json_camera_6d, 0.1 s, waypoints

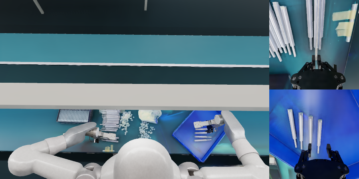R 550 295 1157, 0 44 90, -6 -90 44, 41. L -268 370 1155, 0 44 90, -10 89 -43, 6. Camera 1244, 0 -43 -90
{"right": {"position": [0.550, 0.295, 1.157], "rotation": [-0.998, 0.049, -0.026, -0.056, -0.896, 0.440], "gripper": 0.041}, "left": {"position": [-0.268, 0.370, 1.155], "rotation": [0.995, 0.093, -0.042, -0.103, 0.895, -0.434], "gripper": 0.006}}

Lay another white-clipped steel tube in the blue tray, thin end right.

{"right": {"position": [0.549, 0.291, 1.154], "rotation": [-0.999, 0.041, -0.024, -0.047, -0.901, 0.432], "gripper": 0.042}, "left": {"position": [-0.268, 0.367, 1.152], "rotation": [0.995, 0.088, -0.037, -0.096, 0.898, -0.430], "gripper": 0.000}}
